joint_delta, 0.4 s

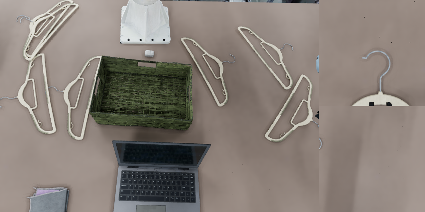R joints 88 -106 106 -93 133 -10, 357 -828 207, -8 -3 -100, 17 -99 2, 88. L joints -71 -99 -70 -120 -133 -76, 556 726 59, 0 0 -100, 74 -67 0, 21. Camera 855 -11 824, -42 7 -91, 5 100 5

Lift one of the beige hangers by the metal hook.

L511455611424503486499
